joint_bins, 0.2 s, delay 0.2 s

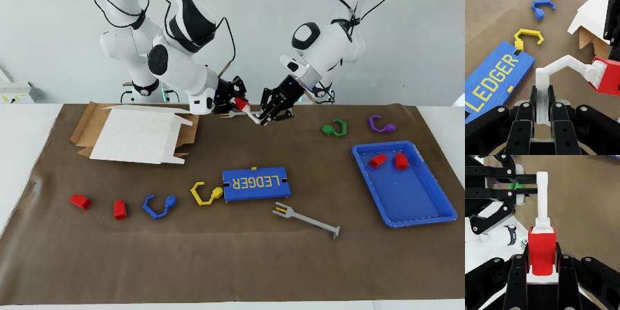R joints 17 -4 13 -120 49 111 -16, 375 12 234, -32 63 -71, 32 -63 -71, 32. L joints -35 -22 -6 -146 -59 155 64, 432 79 213, 32 -63 -71, -82 -56 13, 14. Camera 1041 -46 876, -58 3 -82, 2 100 2

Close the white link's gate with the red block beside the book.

128 129 128 130 128 128 128 1 128 128 128 128 128 128 128 0
